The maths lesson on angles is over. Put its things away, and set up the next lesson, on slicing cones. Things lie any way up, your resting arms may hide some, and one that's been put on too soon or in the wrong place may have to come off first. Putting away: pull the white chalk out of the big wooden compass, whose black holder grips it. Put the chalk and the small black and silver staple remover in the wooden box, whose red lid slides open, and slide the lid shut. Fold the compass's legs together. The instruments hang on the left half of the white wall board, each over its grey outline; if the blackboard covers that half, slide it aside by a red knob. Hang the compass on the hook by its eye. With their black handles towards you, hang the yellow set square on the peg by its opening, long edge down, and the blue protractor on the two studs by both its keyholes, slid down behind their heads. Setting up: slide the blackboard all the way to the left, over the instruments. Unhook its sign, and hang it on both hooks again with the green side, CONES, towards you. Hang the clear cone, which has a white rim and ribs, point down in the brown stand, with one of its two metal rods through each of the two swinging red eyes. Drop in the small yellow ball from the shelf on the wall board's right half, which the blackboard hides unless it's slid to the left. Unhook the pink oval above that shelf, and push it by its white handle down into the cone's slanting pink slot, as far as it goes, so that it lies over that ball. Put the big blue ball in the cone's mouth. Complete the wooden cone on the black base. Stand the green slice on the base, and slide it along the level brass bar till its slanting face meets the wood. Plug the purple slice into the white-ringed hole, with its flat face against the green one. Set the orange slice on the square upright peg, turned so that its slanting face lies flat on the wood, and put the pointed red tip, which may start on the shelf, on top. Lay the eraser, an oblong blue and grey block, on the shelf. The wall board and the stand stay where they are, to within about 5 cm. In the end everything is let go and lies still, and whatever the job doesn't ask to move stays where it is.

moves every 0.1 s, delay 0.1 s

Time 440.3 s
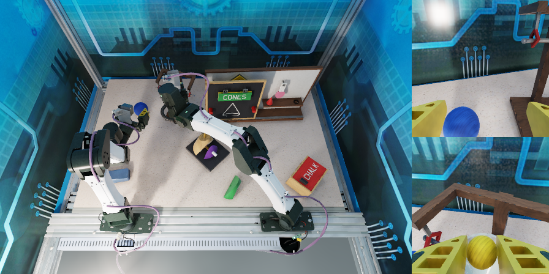C560 R467681420482525595598500518025 L428701406527499596596500473072

R501503500
R501503500
R501503499
R501503500
R501503500
R501503500
R501503499
R501503500
R501503500
R501503499
R501503500
R501503499
R501503500499501499514
R502503500499501499512
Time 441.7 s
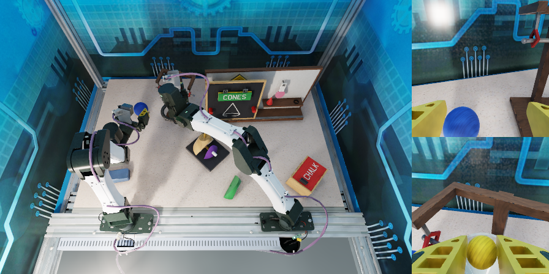C560 R467682420482525595598499518028 L428701406527499596596500473072

R503496492499501500507
R504489483500502500500
R506483476500502501500
R510474471501503502500
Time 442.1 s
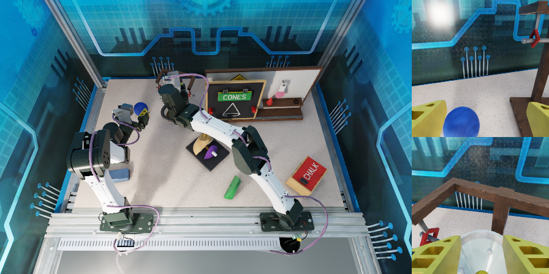C560 R468685419483527595598498518037 L428701406527499596596500473072

R515457461504502507500
R520447453506502510500
R537453449506503511500
R549461451506504512500
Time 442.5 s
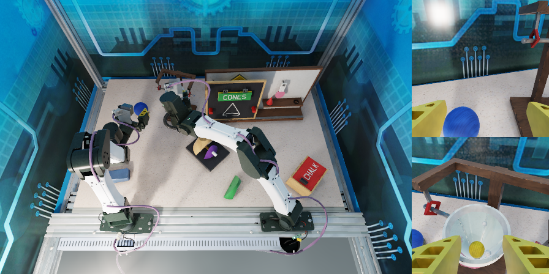C560 R471684409482530594598496520037 L428701406527499596596500473072

R561473454506505511500
R564477458507505511500
R567480464507505511500
R570481470508505511500
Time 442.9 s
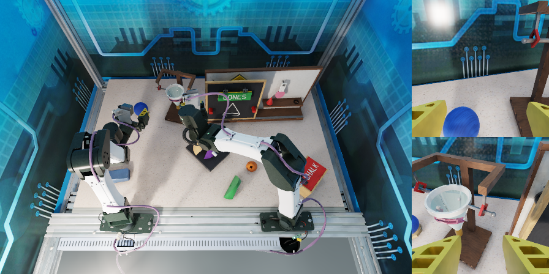C560 R489683395481528594598498520037 L428701406527499596596500473072

R567483478508506511500
R565486485508506509500
R550486490507504508500
R538487491507501507500
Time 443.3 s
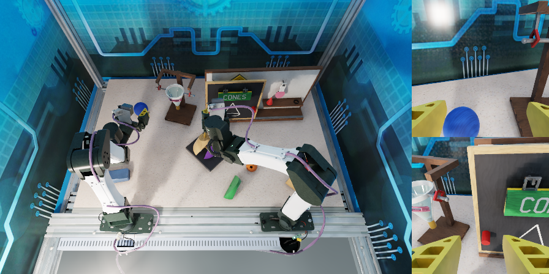C560 R510684389486524596599502514037 L428701406527499596596500473072

R528484492508498506500
R526483492509497506500
R538485492510497505500
R550487492512497504500
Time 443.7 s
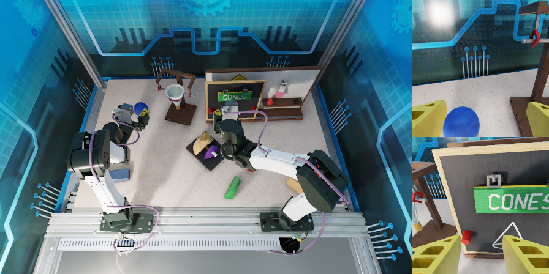C560 R521684389486519597599505513037 L428701406527499596596500473072

R561489491514498503500
R562489491515498502500
R560488491516496501500
R558488491517495499500
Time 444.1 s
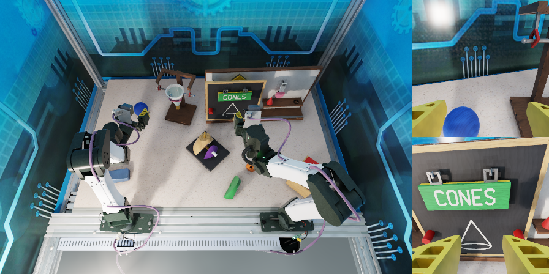C560 R543688389490512599599504510037 L428701406527499596596500473072

R558493494515496498500
R557498497513496497500
R550498503509497497500
R543501509506497498500
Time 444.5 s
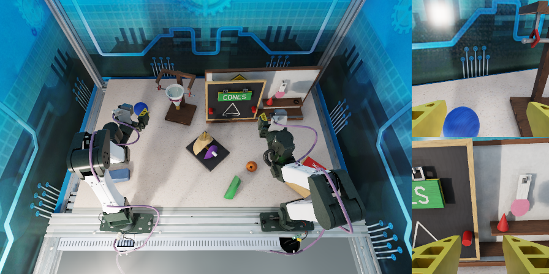C560 R568691390496504600600501504037 L428701406527499596596500473072

R525499510505494499500
R514496510505493499500
R507490514506493499500
R508485520507495499500
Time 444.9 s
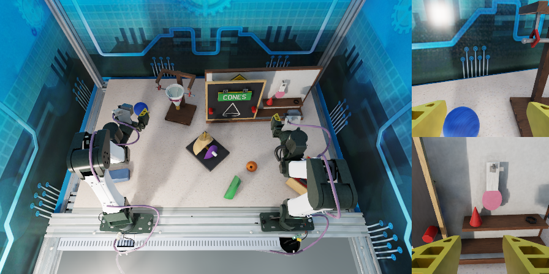C560 R580697394496506600600501504037 L428701406527499596596500473072

R513487531506497500500
R516491539504499500500
R510490540504499500500
R503488536504498500500
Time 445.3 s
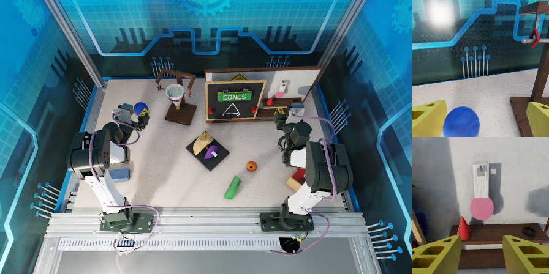C560 R586697405496505600600501504037 L428701406527499596596500473072

R497487525504497500500
R496488518504498500500
R496492509
R496493504
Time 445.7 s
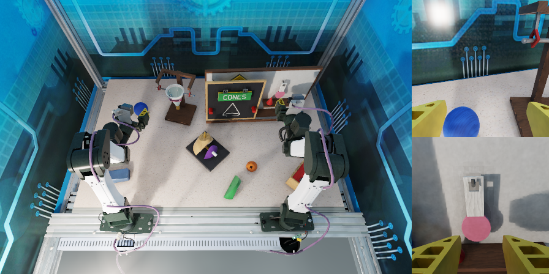C560 R587696414496502600600501504037 L428701406527499596596500473072

R497492501
R497490501
R497490501
R496490501
R496490501
R497490501
R497490501
R497490501
R497490501
R497491501
R497490501
R497491501
R497491501
R497491501
R497491501
R497491500
R497492500
R497492500
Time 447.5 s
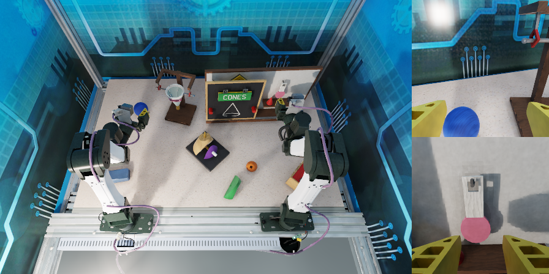C560 R587696415496502600600501504037 L428701406527499596596500473072

R497492500
R498492500
R497492500
R497492500
R497492500
R497492500
R497492500
R498493500
R498493500
R497494500
R498494500
R498494499
R498494499
R498495499
R498494499
R498494499
R497495499
R498495499
R498495499
R498494499
R497494499
R498495499
R498495499
R498495499
R497495499
R498494499
R498495499
R498495499
R498495499
R498495499
R498495499
R494493503501498500500
R491491506
R491491515502498500500
R494495519
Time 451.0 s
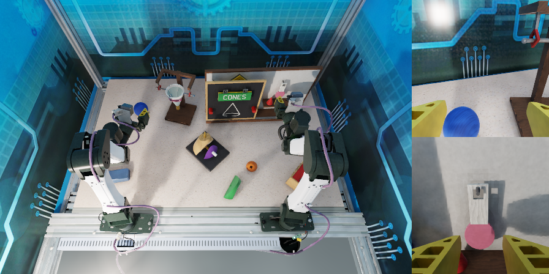C560 R585693416494499600600500506037 L428701406527499596596500473072

R498502520
R501514517495501500500
R501524515493501501500
R502527513492501501500
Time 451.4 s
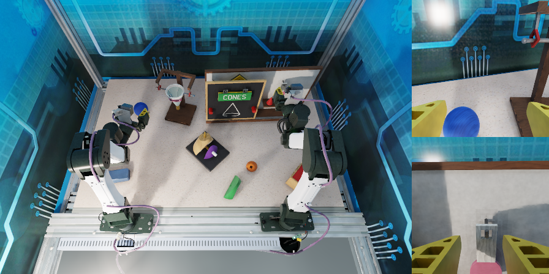C560 R583686421492492599600499508037 L428701406527499596596500473072

R502526513492501501500
R502524512492501501500
R501523512492501501500
R501524512492501501500
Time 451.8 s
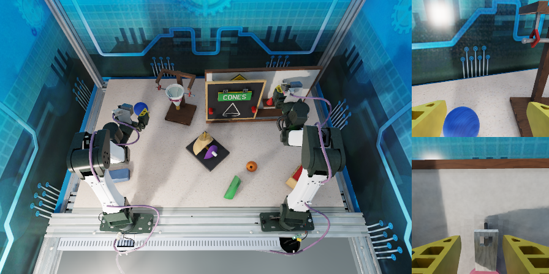C560 R583686424492492599600499508037 L428701406527499596596500473072

R501526511492501501500
R502527509492502501500
R502527506492502501500
R502526505492502501500
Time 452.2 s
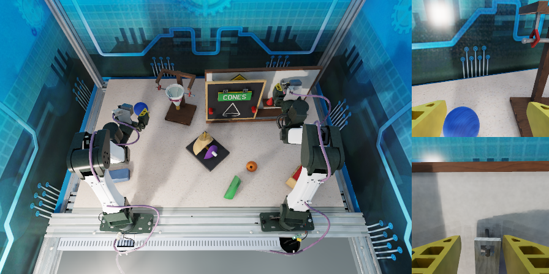C560 R583686426491491599600499509037 L428701406527499596596500473072

R502525505492501501500
R503525505492501501500
R503525505492502501500
R503525504492502501500
R504526504492502501500
R503526504492502501500
R503526504492502501500
R503525504492502501500
R503526504492502501500
R503526504492501501500
R502526504492501501500
R503526504492502501500
R503526504492502501500
R503525504492502501500
R503526504492502501500
R503526504492502501500
R503526504492502501500
R503525504492501501500
R502526504492501501500
R502522504493501500500
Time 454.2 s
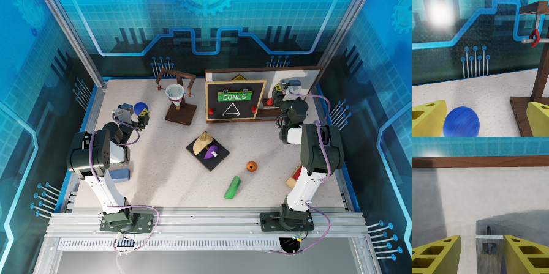C560 R582687426491493599600499509037 L428701406527499596596500473072

R503518503494501500500
R503516503495501500500
R503515503495502501500
R503515503495502501500
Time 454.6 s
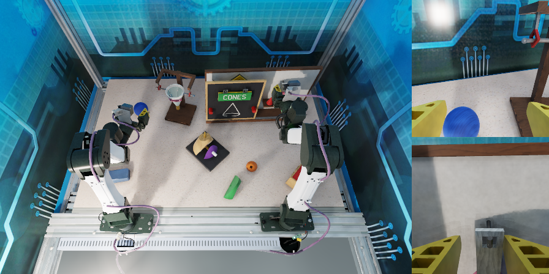C560 R582688427491494599600499509037 L428701406527499596596500473072

R503515503495502500500
R502514503496501500500
R502514503496501500500
R502514503496501500500
R502514503496501500500
R502514502496501501500
R502514502496501501500
R503514502496501500500
R503514503496501500500
R503514503496502500500
R503514503496502500500
R503513502496502500500
R502513502496501500500
R502513502496501500500
R502513502496501500500
R502514502496501501500
R503514502496501501500
R502513502496501500500
R502511502496501500500
R502510502497501500500
R502510502497501500500
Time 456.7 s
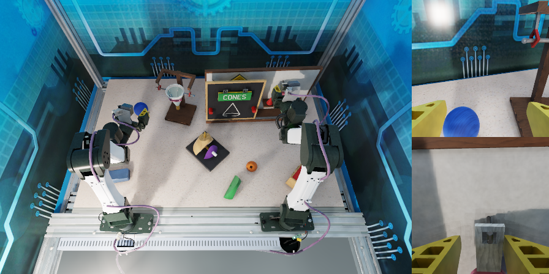C560 R582690427491496600600500509037 L428701406527499596596500473072

R502509502497501500500
R502509502497501500500
R502509502497501500500
R502509502497501500500
R502509502497501500500
R502508501
R502507501
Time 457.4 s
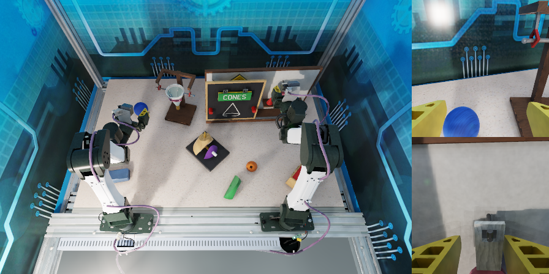C560 R582690427491497600600500509037 L428701406527499596596500473072

R502504500
R502502500
R502501500
R502501500
R502501500
R502501500
R502501500
R502501500
R502501500
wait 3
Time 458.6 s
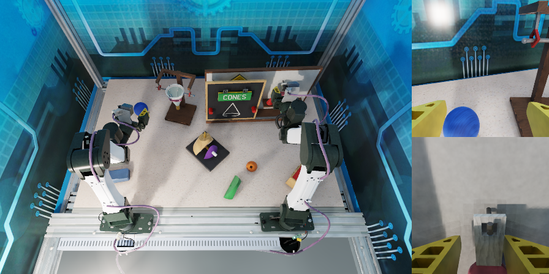C560 R582692427491499600600500509037 L428701406527499596596500473072

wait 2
R502499500501501500495
R502499500501501500495
R501499500501501500490
R501498500501501500490
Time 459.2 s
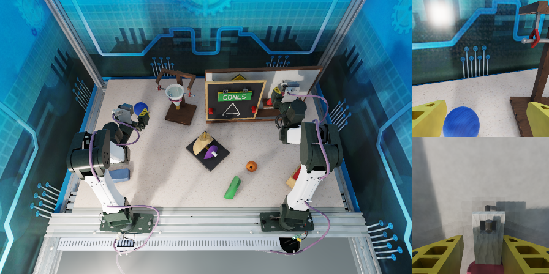C560 R583693427492499600600500508031 L428701406527499596596500473072

R500497500501500500490
R500497500501500500490
R500497500501500500490
R500497500501500500490
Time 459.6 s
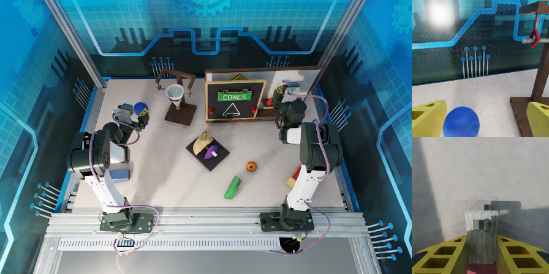C560 R583693427492499600600500508022 L428701406527499596596500473072

R499497500501500500495
R500497499501500500495
R500497499501500500495
R500497500501500500505
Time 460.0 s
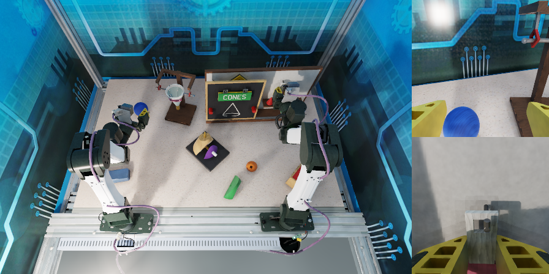C560 R583693427493499600600500507021 L428701406527499596596500473072

R500497500
R499497500
R499497500
R500497500
R500497500
R500497499
R499497499
R499497500
R499497500
R499497500
R499497500
R499497499
R499497499
R499498499
R499497500
R499497499
R499497500
R499497500
R499497499
R499497499
R499497500
R499497500
R499497499
R499490499
R499482498
R499477498503500500500
R499473497504500500500
R499473496504500500500
R499474496504499500500
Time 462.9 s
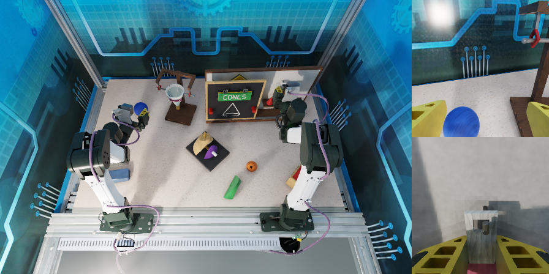C560 R583693427493500600600500507021 L428701406527499596596500473072

R499479497503499500500
R499485498
R499488499
R499489499502499500500
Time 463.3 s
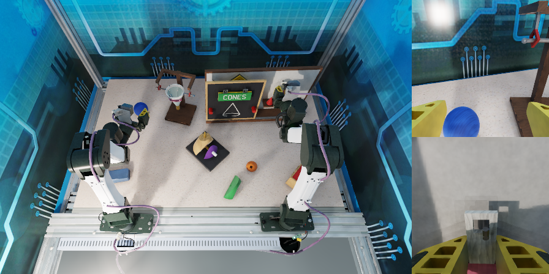C560 R583691427493500600600500507021 L428701406527499596596500473072

R499489499
R499489499
R499489499
R499489499
R499490498
R499490498
R499490498
R499491498
R499490498
R499490498
R499490498
R499490498
R499490498
R499490498
R499491498
R500491499
R500492499
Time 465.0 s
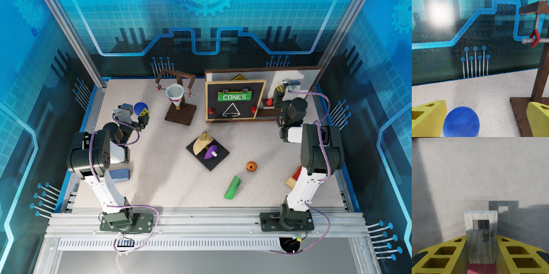C560 R583691427493501600600500507021 L428701406527499596596500473072

R500491499
R500491499503500500500
R500491499
R500491499503500500500
R500491499503500500500
R500491499503500500500
R500492499503500500500
R500492499503500500500
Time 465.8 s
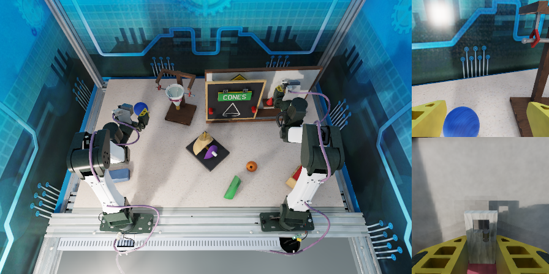C560 R583691427493502600600500507021 L428701406527499596596500473072

R500492497503500500500
R501492494
R501492491503501500500
R501493488
R501492488503501500500
R501492488503501500500
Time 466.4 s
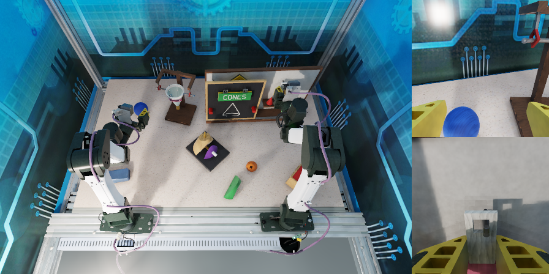C560 R583691426493503600600501507021 L428701406527499596596500473072

R501492488503501500500
R500492488504501500500
R500492489504501500500
R500497489
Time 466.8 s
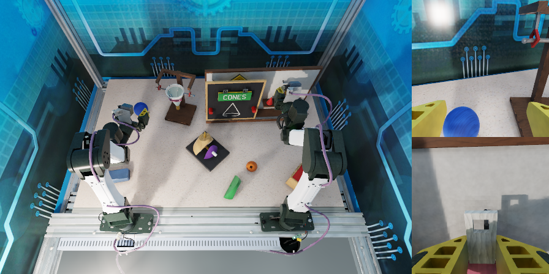C560 R583690424493502600600501507021 L428701406527499596596500473072

R501511492
R501520494496501500500
R501520496495501500500
R501520496495501500500
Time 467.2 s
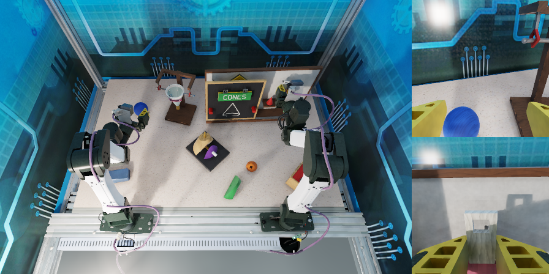C560 R583684422493496600600500507021 L428701406527499596596500473072

R501520496496501500500
R501520496496501500500
R501520496495501500500
R501520496495501500500
R501520496495501500500
R501520496495501500500
R501520496495501500500
R501520496495501500500
R501517497496501500500
R501511499
R501508500
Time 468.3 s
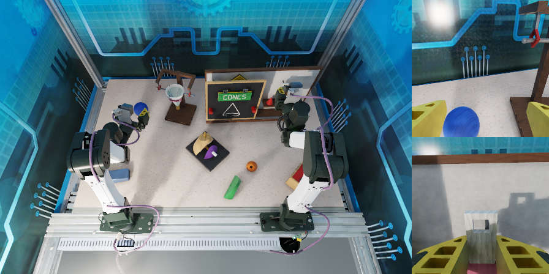C560 R583687421493499600600500507021 L428701406527499596596500473072

R501507501
R501507500
R501507501
R501507501
R501507501
R501507501
R501507501
R501507500
R501507500
R500506501
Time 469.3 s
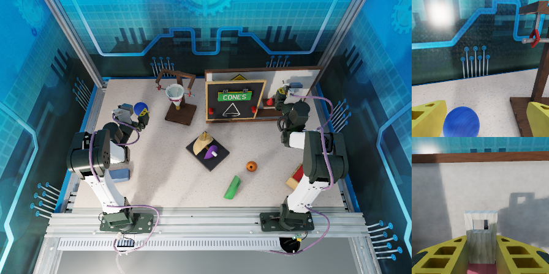C560 R583687421494499600600500506021 L428701406527499596596500473072

R500505501
R500505501
R499502495501499498500 L505503497493501494500
R497498488502499495500 L511505494486503488500
R486492480504496489500 L519497487479503481494
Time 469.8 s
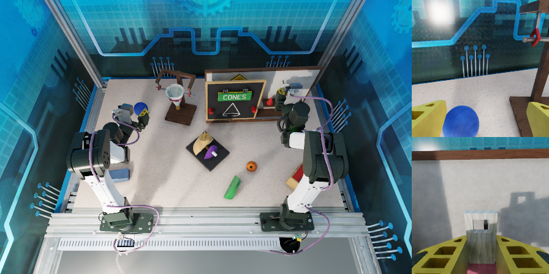C560 R583688420494500600600499506022 L428702406527501596596498474072

R474481475507493484500 L524486481475504476494
R456464470512489479500 L531470474474504473488
R444457467515486476500 L533466471471504470488
R438456466517486474500 L534462471470502470488
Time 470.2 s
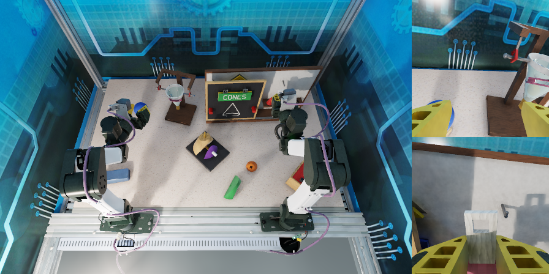C560 R576686412488498599598485512022 L434692401531510594592473472060

R437458467517486474500 L534458474469500470491
R436456472519487474500 L535458472468499471495
R435452475521488475500 L535461470466498471500
R435456478522490476500 L535463468465497473500
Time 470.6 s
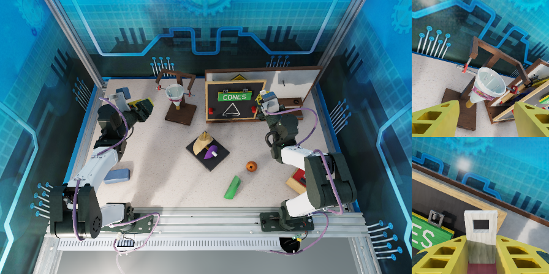C560 R554673401469485594588458523022 L447672393541518590579443476049

R436457481522491477500 L535463466464497474500
R435460488522492478500 L535457467469496478500
R434463493522492479500 L534451467474495482500
R433463496523493481500 L535453466483496488500
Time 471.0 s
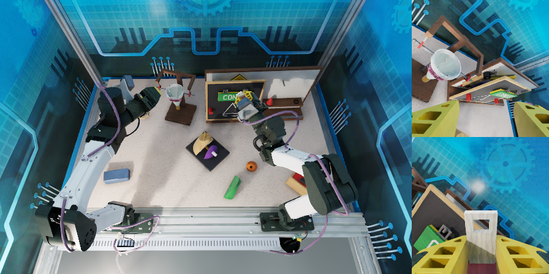C560 R534666395453478585574438525022 L459657387548528583562422490049

R431466499523494482500 L535459467489497493500
R433462501523495485500 L529475474492497497500
R436457502524495489500 L523481480494497499500
R445461504521496492500 L515485489497496500500
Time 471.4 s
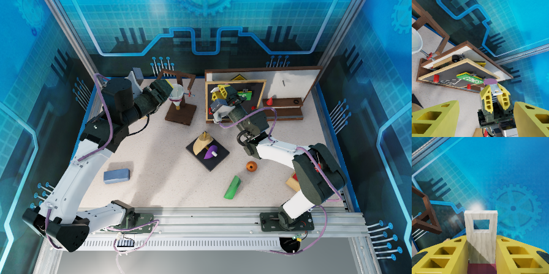C560 R509654392438468572558420514022 L475639376554530578552415496049

R452470505517496494500 L511485494499497500500
R465481504512497495500 L510492504500497500500
R473488503508497496500 L511499513
R483493502505497497500 L511504514499498501500
